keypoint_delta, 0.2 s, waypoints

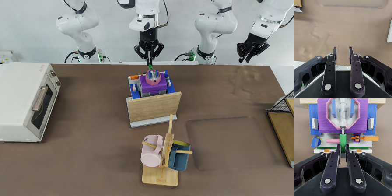R 24 587 617, 6 97 -25, -98 0 -20, 12. L 456 568 628, 0 100 0, -99 0 -12, 28. Camera 884, 2 81 58, 100 -2 0

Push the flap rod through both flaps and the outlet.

R500499494490500496514500500 L500500501504500499495500498
